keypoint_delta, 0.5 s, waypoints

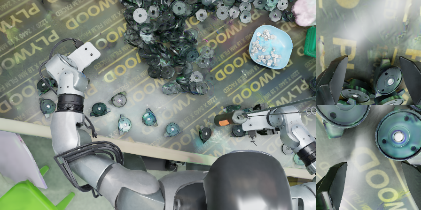R 467 857 27, 4 100 -2, -11 2 99, 63. L -97 852 161, 14 98 11, 69 -1 -73, 64. Camera 874, 16 98 8, 99 -16 0

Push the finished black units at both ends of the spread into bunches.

R468500498503500506504499497 L475502478495501503502500497
